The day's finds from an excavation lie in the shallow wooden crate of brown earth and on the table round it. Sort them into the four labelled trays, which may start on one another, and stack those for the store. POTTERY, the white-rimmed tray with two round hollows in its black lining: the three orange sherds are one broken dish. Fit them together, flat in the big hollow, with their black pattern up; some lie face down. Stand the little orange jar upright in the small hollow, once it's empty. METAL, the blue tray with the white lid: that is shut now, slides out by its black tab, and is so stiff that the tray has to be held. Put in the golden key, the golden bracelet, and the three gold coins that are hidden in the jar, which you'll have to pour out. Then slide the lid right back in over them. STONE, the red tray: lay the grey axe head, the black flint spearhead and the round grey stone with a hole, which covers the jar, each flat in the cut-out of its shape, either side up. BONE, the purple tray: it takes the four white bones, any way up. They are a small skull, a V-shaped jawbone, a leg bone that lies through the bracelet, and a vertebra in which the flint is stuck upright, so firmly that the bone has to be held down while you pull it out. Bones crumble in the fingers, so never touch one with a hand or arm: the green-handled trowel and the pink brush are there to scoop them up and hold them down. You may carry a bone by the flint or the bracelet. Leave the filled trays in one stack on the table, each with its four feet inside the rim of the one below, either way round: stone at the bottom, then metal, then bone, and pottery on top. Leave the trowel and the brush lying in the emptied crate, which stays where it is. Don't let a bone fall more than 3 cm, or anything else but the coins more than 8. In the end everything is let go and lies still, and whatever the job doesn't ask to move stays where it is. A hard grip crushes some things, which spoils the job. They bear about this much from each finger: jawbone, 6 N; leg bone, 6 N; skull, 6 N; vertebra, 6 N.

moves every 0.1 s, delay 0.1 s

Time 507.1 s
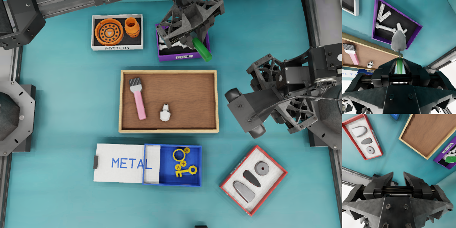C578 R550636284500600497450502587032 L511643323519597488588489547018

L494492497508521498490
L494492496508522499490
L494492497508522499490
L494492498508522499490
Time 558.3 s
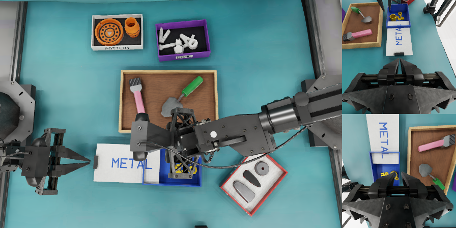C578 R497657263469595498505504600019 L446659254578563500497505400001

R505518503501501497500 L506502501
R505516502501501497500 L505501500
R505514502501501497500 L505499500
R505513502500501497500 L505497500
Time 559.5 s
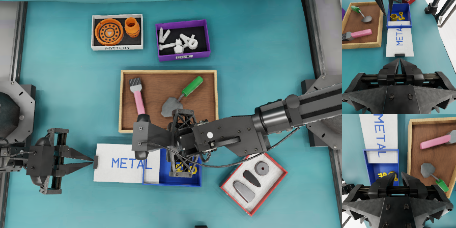C578 R498662263472596498505503600019 L447660255578563501498504400001

hold
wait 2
R500500500500500500482
R500500499500500500482
R500500499500500500494
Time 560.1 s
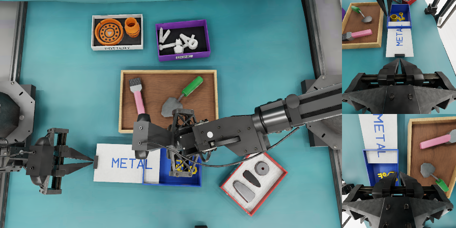C578 R498662263472596498505503600005 L447660255578562501498504400001

hold
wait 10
L502500500
L504500500
L509500499
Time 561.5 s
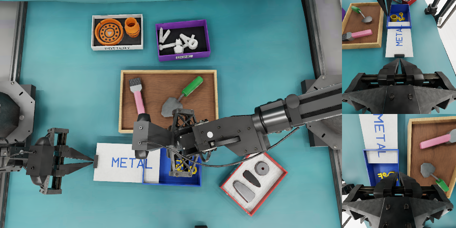C578 R498662263472596498506503600003 L448660255578562501498504400001

L511502499
L518503499
L524502499
L528501500
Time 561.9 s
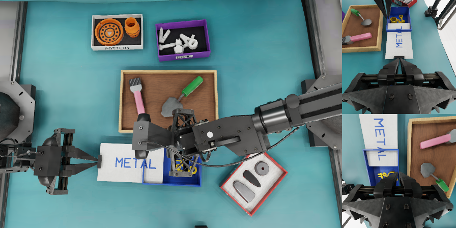C578 R498662263472596498506503600003 L452660254578562501498504400001

L529502500
L530501499
L530501499
L527501499
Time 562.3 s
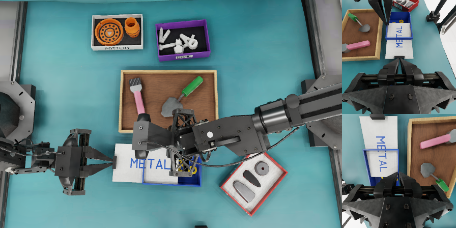C578 R498662263472596498506503600003 L462660254578562501498504400001

L525501499
L520501499
L517500499
L514500499
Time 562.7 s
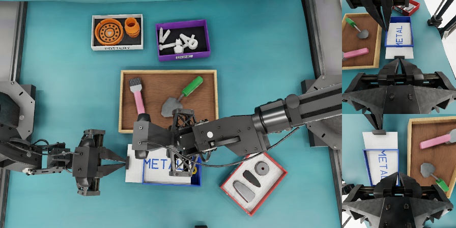C578 R498662263472596498506503600003 L471660254578562501498504400001

L512500499
L511501499
L510500499
L509500500
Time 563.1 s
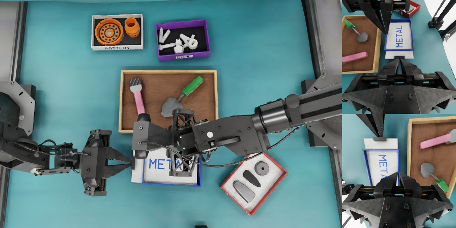C578 R498662263472596498506503600003 L474660254578562501498504400001

L507500499
L507499499
L505500500
L504499499
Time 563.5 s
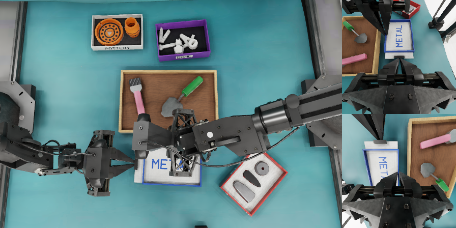C578 R498662263472596498506503600003 L475661253578563501498504400001

L504499500
L505498500
L505498500
L504498500
L504498500
L504498500
L503498501
L503498501
L503498501
L504498501
L503498501
L503498501
L503498501
L503498501
L501498501495500505500
L499498500490502510500
L496494501488503513500
